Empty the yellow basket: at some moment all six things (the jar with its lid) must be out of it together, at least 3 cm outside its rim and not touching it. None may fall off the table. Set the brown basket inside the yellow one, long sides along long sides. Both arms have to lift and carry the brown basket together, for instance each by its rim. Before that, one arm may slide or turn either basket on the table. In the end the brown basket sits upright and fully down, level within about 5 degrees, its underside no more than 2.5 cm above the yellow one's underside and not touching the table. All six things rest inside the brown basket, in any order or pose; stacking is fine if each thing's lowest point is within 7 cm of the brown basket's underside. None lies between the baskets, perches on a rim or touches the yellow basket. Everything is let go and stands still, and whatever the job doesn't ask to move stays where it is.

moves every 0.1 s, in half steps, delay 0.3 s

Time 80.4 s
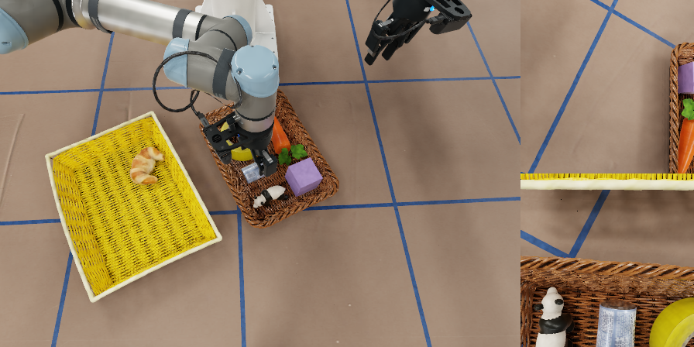C565 R494681339500600500444500583080 L564645387479597488416476451056

R476482502500492500500
R484492499
R490496499
R492500497
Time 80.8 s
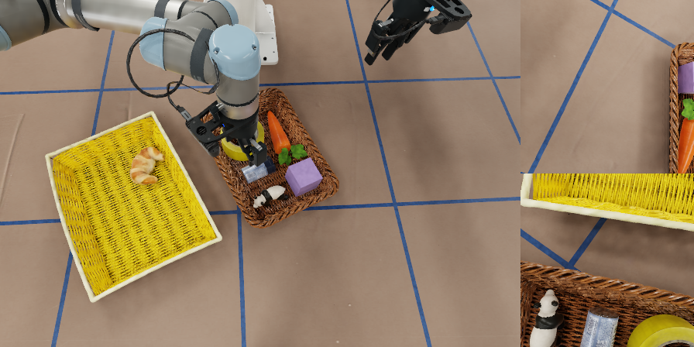C565 R488674340500600500435500576081 L564645387479597488416476451056

R492500497
R494500498
R494500498
R494500500
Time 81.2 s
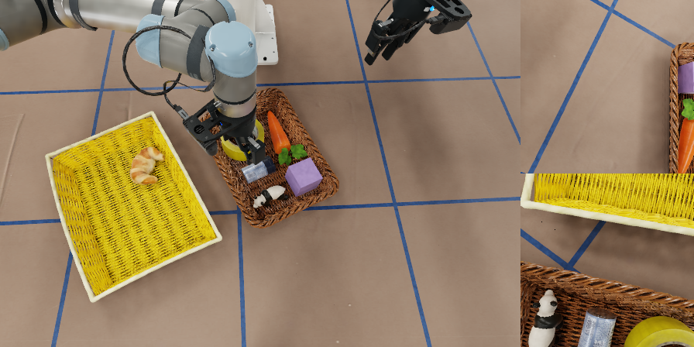C565 R487673340500600500434500575081 L564645387479597488416476451056

R494500500
R494500500
R494500500
R494502498
R494502498
R496500498
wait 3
R482506499500496500500
R436516500500486500500
R372530501500472500500
R303538507500458500500
R248536517500446500500
